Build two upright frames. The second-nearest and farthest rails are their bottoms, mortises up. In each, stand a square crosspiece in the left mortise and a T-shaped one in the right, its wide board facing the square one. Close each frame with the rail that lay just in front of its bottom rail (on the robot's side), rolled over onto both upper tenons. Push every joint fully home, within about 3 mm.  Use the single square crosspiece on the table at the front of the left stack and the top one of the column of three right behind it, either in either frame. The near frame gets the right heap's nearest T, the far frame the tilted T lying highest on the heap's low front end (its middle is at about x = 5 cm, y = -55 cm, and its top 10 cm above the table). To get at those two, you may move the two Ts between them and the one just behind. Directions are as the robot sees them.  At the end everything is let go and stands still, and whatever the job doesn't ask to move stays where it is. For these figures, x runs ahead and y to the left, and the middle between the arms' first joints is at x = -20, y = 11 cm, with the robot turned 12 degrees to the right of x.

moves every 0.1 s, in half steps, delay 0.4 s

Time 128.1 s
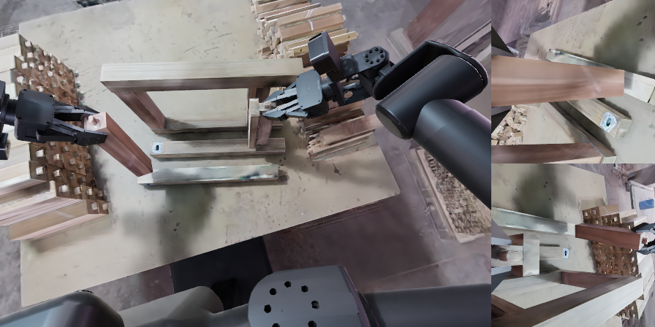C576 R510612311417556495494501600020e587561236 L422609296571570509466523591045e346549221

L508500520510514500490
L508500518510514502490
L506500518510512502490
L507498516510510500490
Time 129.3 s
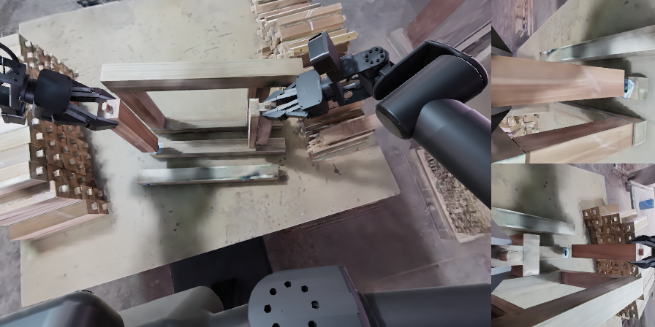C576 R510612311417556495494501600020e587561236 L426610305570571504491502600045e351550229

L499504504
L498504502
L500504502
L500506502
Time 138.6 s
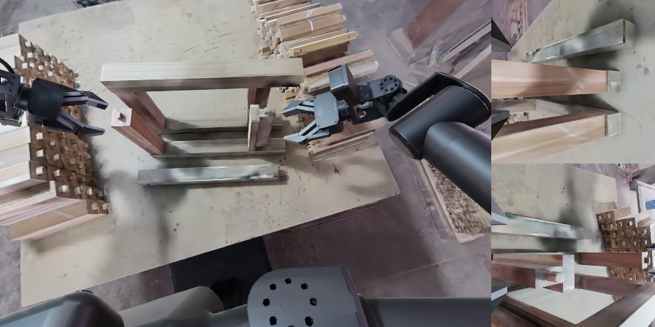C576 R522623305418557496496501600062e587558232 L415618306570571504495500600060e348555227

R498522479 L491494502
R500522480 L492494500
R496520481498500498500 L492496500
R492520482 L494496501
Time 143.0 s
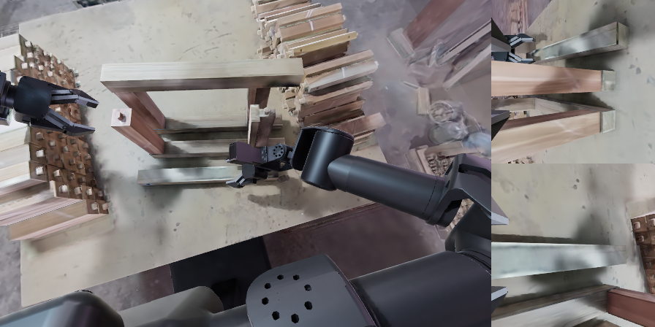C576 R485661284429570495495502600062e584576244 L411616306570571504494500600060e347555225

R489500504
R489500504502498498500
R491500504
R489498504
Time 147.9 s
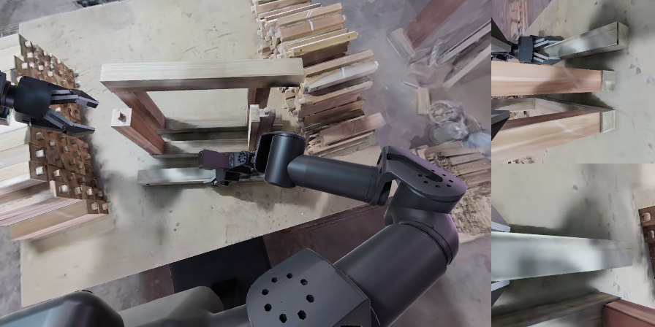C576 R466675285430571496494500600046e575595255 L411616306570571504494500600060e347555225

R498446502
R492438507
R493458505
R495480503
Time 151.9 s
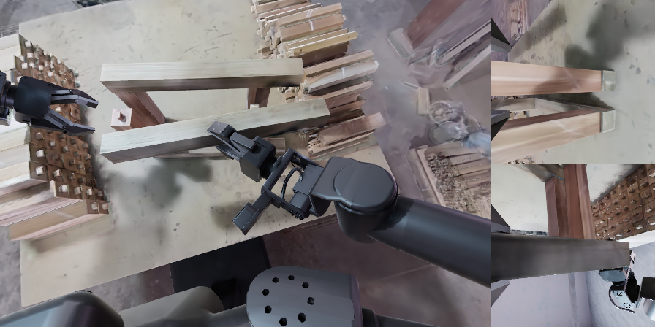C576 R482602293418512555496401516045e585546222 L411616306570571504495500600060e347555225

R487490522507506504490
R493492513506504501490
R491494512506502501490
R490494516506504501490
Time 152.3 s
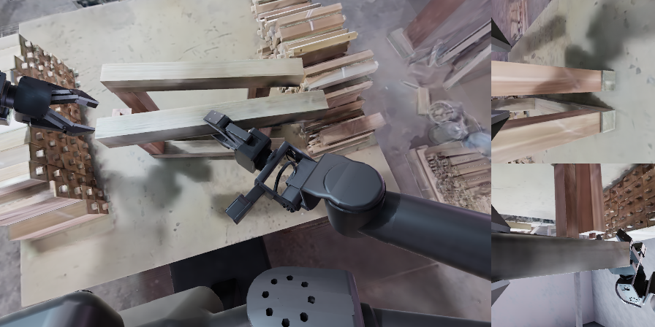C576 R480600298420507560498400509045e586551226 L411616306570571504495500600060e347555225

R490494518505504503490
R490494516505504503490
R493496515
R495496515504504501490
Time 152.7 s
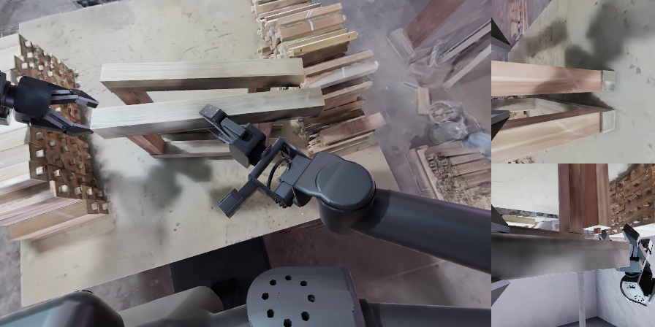C576 R478599301421505562499400506045e587554229 L411616306570571504495500600060e347555225

R495496513
R494494511
R494494511506502501490
R497494514506504501490
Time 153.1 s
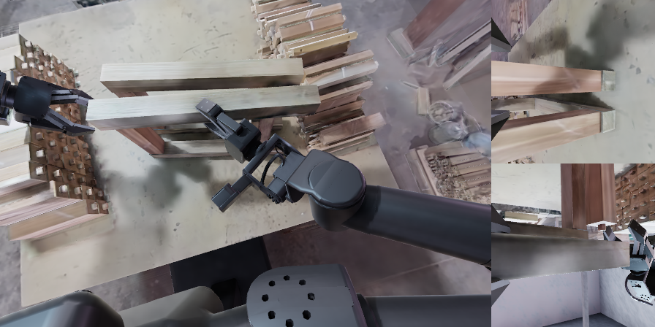C576 R476599304423502564500400504045e587559233 L411616306570571504495500600060e347555225

R498496510
R498498508
R498498510504504501490
R498496510
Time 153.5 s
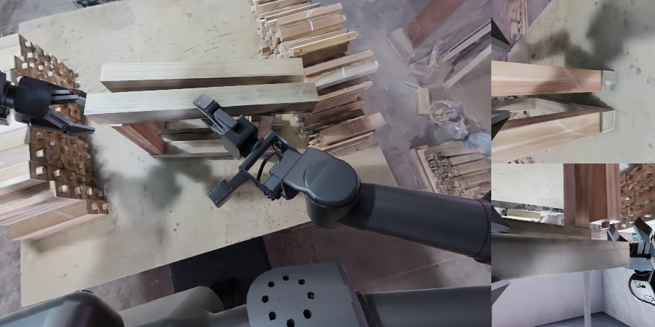C576 R475598306424501565501400503045e587562235 L411616306570571504495500600060e347555225

R497498503
hold
R499500504
R499502504
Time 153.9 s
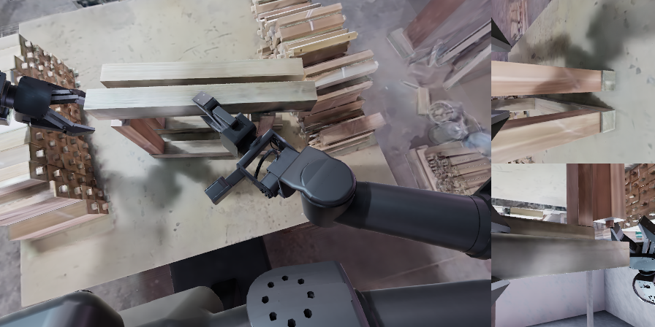C576 R474598307425501566501400502045e587563236 L411616306570571504495500600060e347555225

R501504504
R501504504
R501504506
R501504506
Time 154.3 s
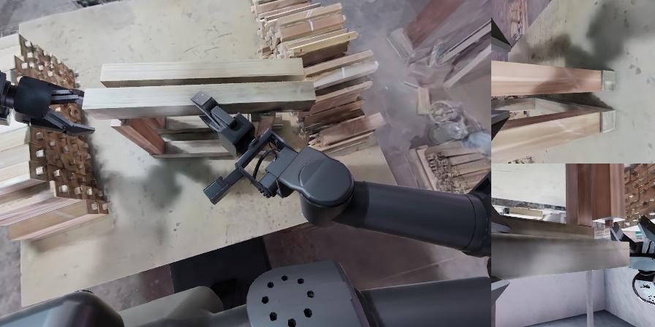C576 R474599308425500566501400502045e587564237 L411616306570571504495500600060e347555225

R501504504502502500490
R501506504
R500504502
hold
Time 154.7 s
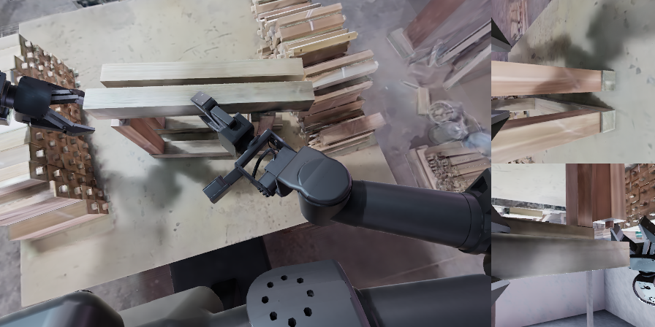C576 R473599308425500566501400502045e587565238 L411616306570571504495500600060e347555225

hold
hold
hold
hold
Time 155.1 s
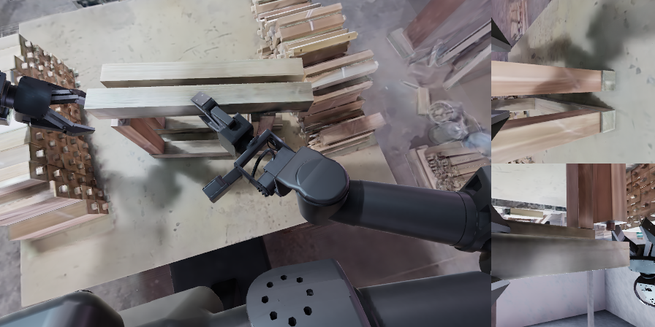C576 R473600308425500566501400502045e586566239 L411616306570571504495500600060e347555225

hold
hold
R500502500502502502490
R500504498
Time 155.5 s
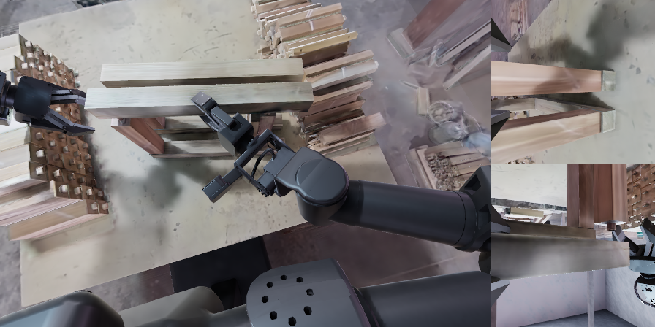C576 R473600308425500567501400501045e586567239 L411616306570571504495500600060e347555225

R499506494
R501502496
R500502498
R500504498
R500504500
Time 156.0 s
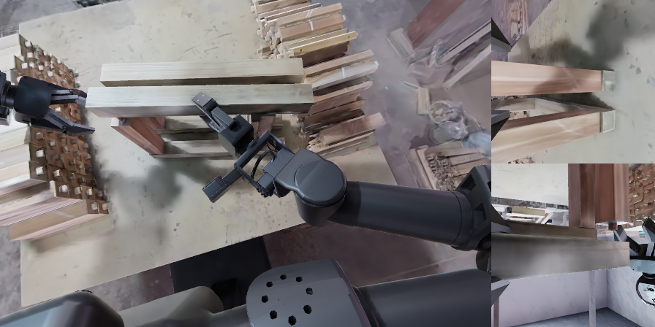C576 R474601308426499567502400500045e586567239 L411616306570571504495500600060e347555225

R500504500
R502504500
R502504500
R500504500
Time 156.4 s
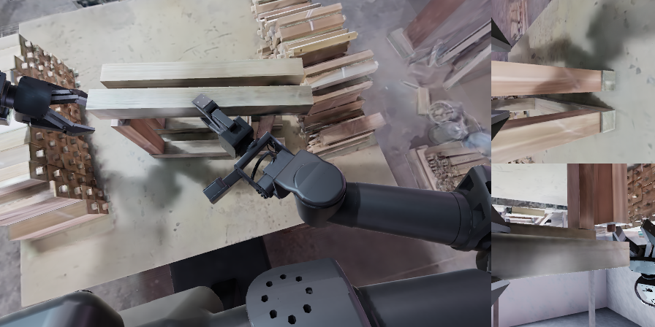C576 R473601308426499567502400501045e586567239 L411616306570571504495500600060e347555225

R500504500
R500506500
R500506500
hold
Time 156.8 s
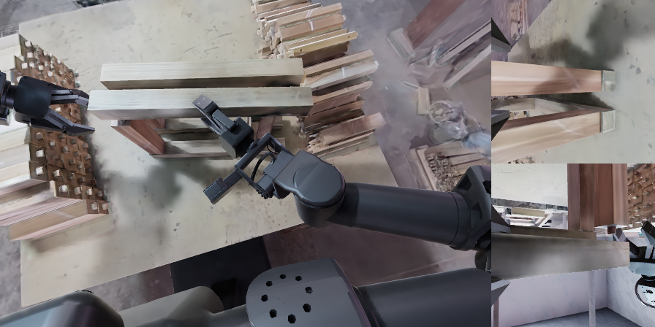C576 R474602308426499567502400501045e586568239 L411616306570571504495500600060e347555225

hold
hold
hold
hold
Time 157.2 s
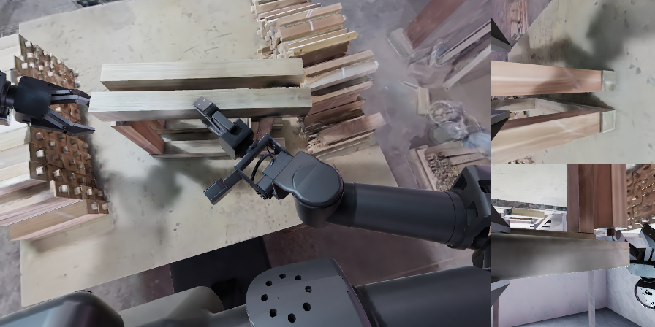C576 R473603308426499567502400501045e586569240 L411616306570571504495500600060e347555225

hold
R500500502
hold
R500502502
R500504500
R500506500
R500506500
R500504500
R502504500
R502504500
hold
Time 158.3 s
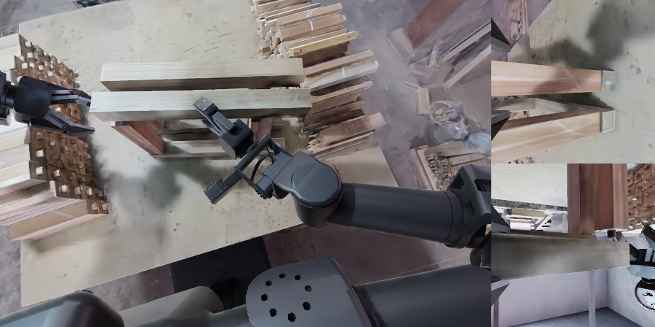C576 R473604308426498567502400500045e586569240 L411616306570571504495500600060e347555225

hold
hold
hold
R497502497
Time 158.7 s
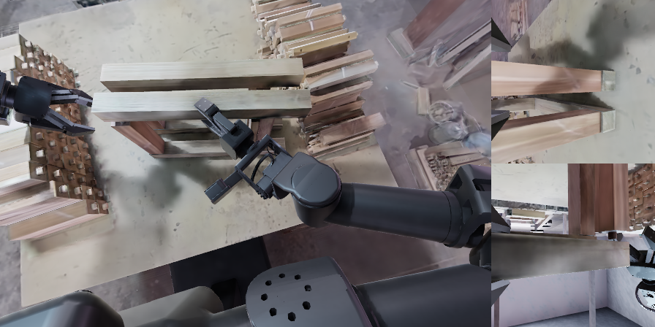C576 R474605308426499567502400500045e586569240 L411616306570571504495500600060e347555225

R495502495
R497506495
R498508498
R500510500
R500508500500500498490
R500508500
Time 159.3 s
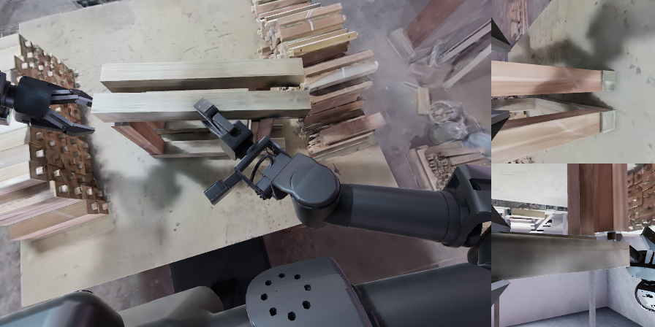C576 R473605308426498567502400500045e586570241 L411616306570571504495500600060e347555225

R500508500
R500508500
R500508500500500498490
R500506500
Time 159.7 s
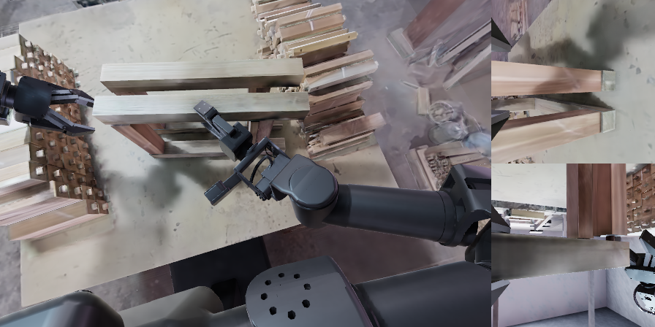C576 R473607307426498567502400500045e586571241 L411616306570571504495500600060e347555225

R500506500
R500506500
R502508500497502497490
R502508500
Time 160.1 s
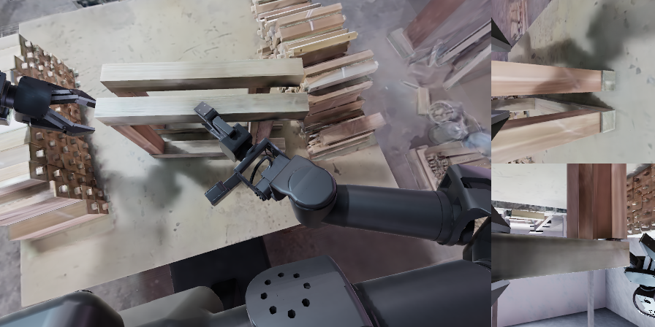C576 R473608307426499567501400499045e586572241 L411616306570571504495500600060e347555225

R502510500
R502510500
R502512500
R504514501495500497490
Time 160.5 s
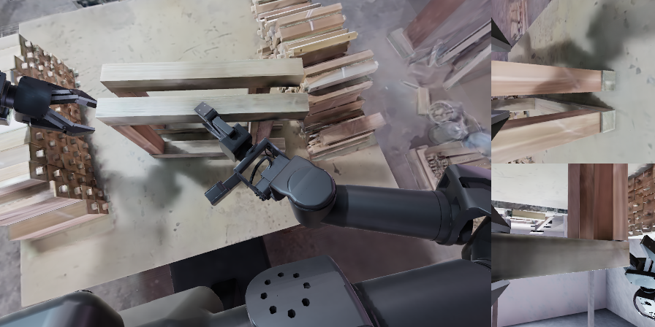C576 R473608307426499567500400499045e586572241 L411616306570571504495500600060e347555225

R504516501495500497490
R504514501495502497490
R504514501
R504514501
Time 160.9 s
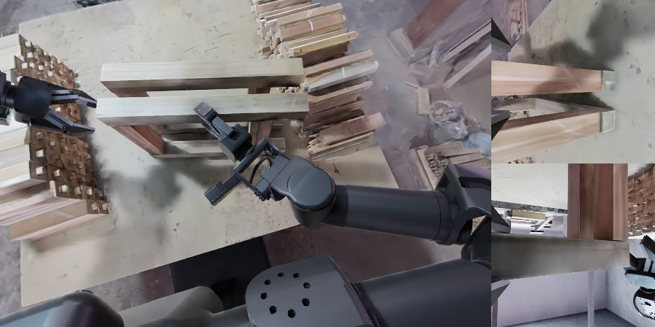C576 R473608307426499567500400499045e586572241 L411616306570571504495500600060e347555225

R504514501
R504514501
R504514501
R504514501
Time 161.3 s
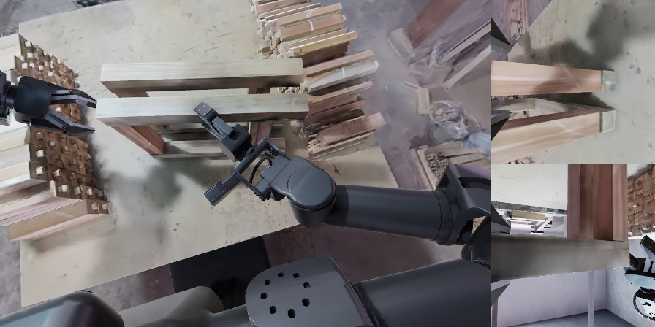C576 R473608307426499567500400499045e586572241 L411616306570571504495500600060e347555225

R504514501
R502512500496500499522
R502510500498500500522
R502506500498500500519
R498496500502500500506
R508496493
R518496485
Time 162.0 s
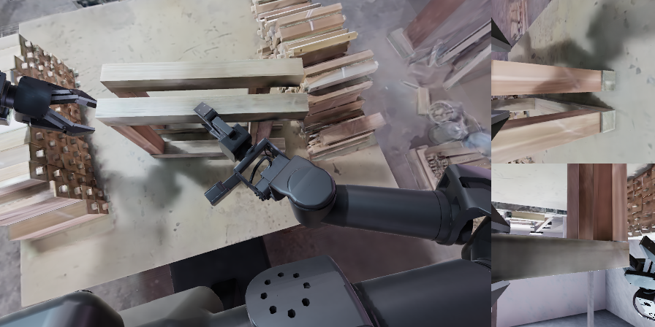C576 R473609307426500567500400500053e586572241 L411616306570571504495500600060e347555225

R523500480
R523502480
R522502482
R520502484
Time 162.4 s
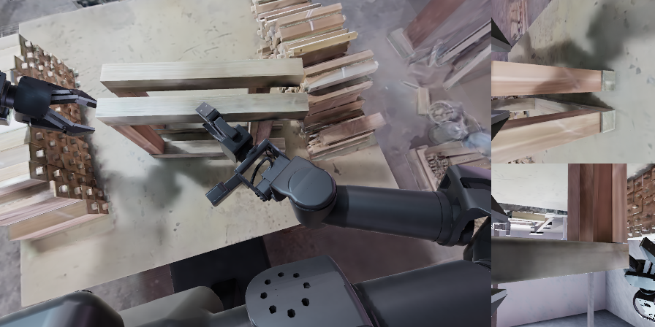C576 R473609307426500567500400500066e586572241 L411616306570571504495500600060e347555225

R518502485
R515502487
R512502490
R512502490
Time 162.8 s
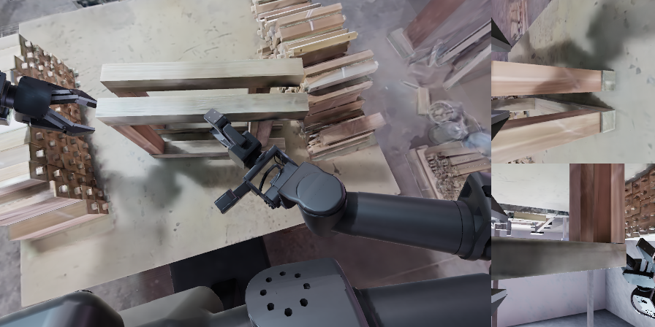C576 R478609303426499567500400499066e587565237 L411616306570571504495500600060e347555225

R512500490
R510500490
R510500492
R510500492
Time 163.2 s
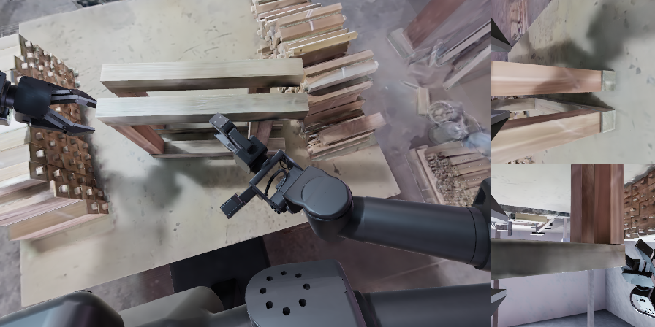C576 R481609301426500567500400499066e587561235 L411616306570571504495500600060e347555225

R508500493
R508500493
R506500493
R506500493
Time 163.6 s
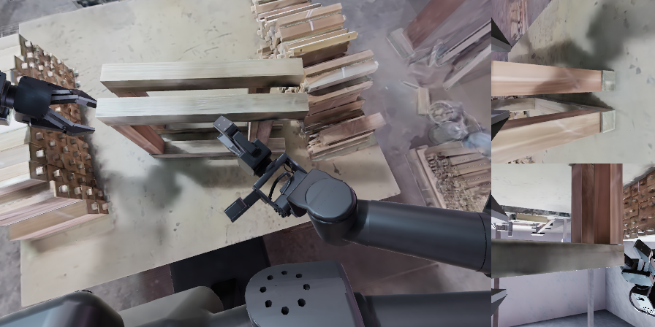C576 R483609299426500567500400500066e587559233 L411616306570571504495500600060e347555225

R506500493
R505500495
R505500497
R505498497
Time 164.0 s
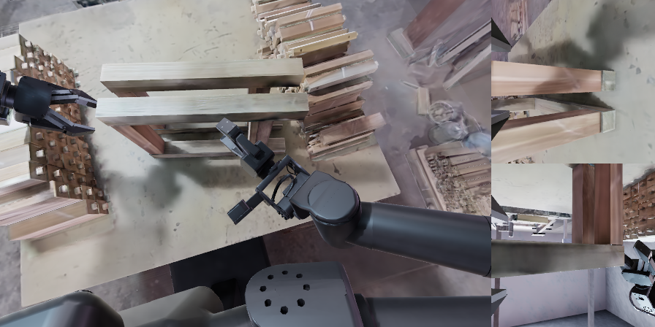C576 R485609298426500567500400500066e587556232 L411616306570571504495500600060e347555225

R505500495
R505500495
R503500495
R503498497
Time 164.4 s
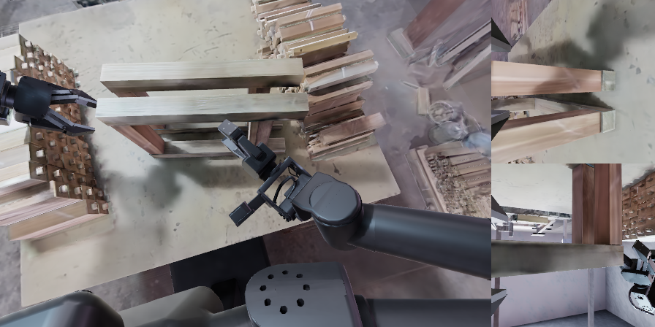C576 R485609297426500567500400500066e587555231 L411616306570571504495500600060e347555225

R503498497
R505500495
R505500495
R503500497
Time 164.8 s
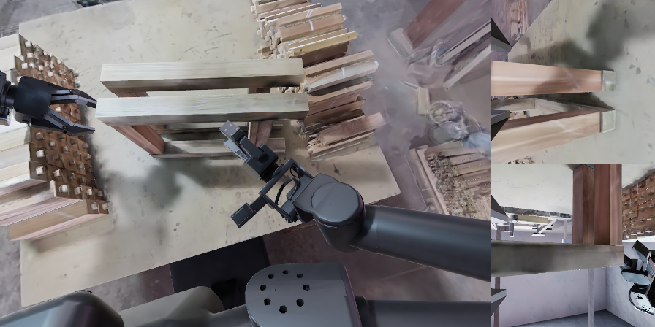C576 R486609297426500567500400500066e587554230 L411616306570571504495500600060e347555225

hold
hold
hold
hold
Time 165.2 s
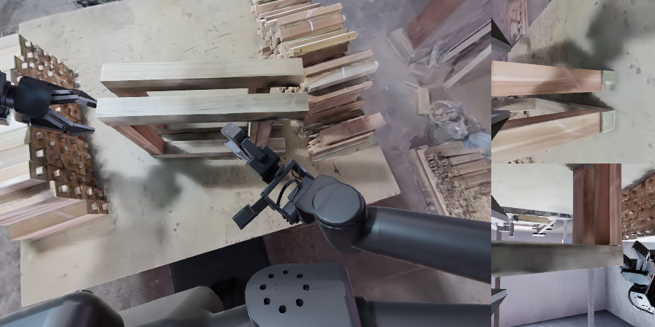C576 R487609296426500567500400500066e587553230 L411616306570571504495500600060e347555225

hold
hold
hold
hold
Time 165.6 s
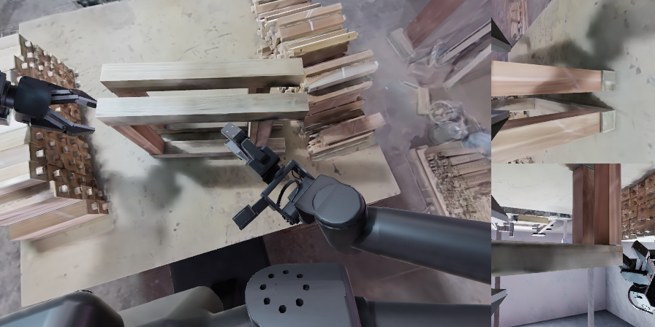C576 R487609296426500567500400500066e587553230 L411616306570571504495500600060e347555225

hold
hold
hold
hold
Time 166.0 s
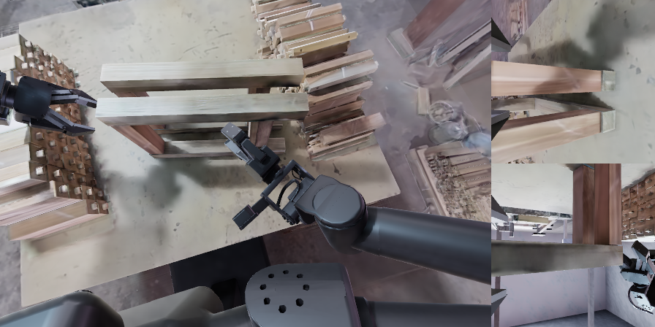C576 R487609296426500567500400500066e586553230 L411616306570571504495500600060e347555225

hold
hold
hold
hold
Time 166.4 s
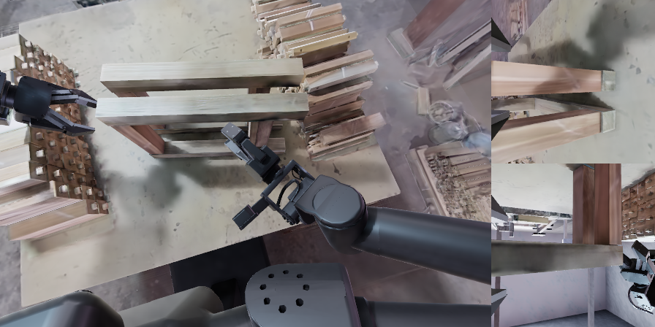C576 R487609296426500567500400500066e586553230 L411616306570571504495500600060e347555225

done
